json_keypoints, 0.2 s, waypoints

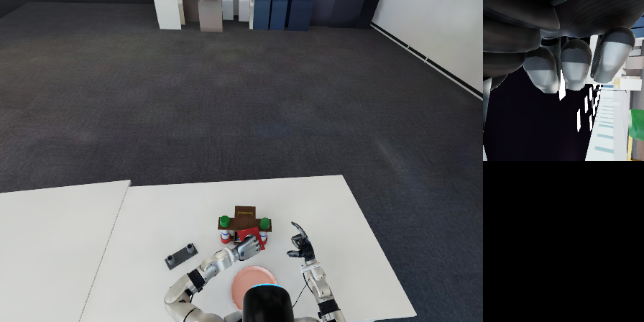R 302 -134 258, 16 95 28, -95 22 -22, 83, tips -25 -42 123, -24 -152 118, -1 -82 78, 13 -84 73, 29 -89 66. L 331 -3 162, 56 -22 -80, 8 -95 32, 17, tips 22 76 131, 19 105 130, 20 80 82, 32 83 75, 44 86 63. Camera -127 66 1125, 68 -3 -73, -1 -100 3
{"right": {"points": [283.0, -247.5, 225.0, 350.7, -145.0, 269.3, 252.7, -122.4, 246.8], "thumb": [-25.0, -41.6, 123.3], "index": [-24.1, -152.4, 117.7], "middle": [-1.3, -82.2, 77.7], "ring": [13.1, -84.3, 73.3], "little": [28.5, -88.5, 66.4]}, "left": {"points": [264.1, 22.9, 258.0, 332.4, -20.9, 167.7, 329.4, 13.9, 156.1], "thumb": [21.7, 76.2, 131.2], "index": [19.3, 105.3, 130.2], "middle": [19.5, 80.1, 82.4], "ring": [32.2, 82.6, 74.5], "little": [44.3, 85.6, 63.1]}}

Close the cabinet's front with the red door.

{"right": {"points": [283.1, -247.4, 225.1, 351.9, -145.1, 269.7, 251.5, -122.0, 246.6], "thumb": [-24.8, -41.9, 123.5], "index": [-23.9, -152.1, 117.9], "middle": [-1.3, -82.2, 77.8]}, "left": {"points": [253.4, 32.4, 224.8, 335.1, 8.8, 139.6, 336.3, 28.6, 137.5], "thumb": [21.7, 76.0, 131.3]}}
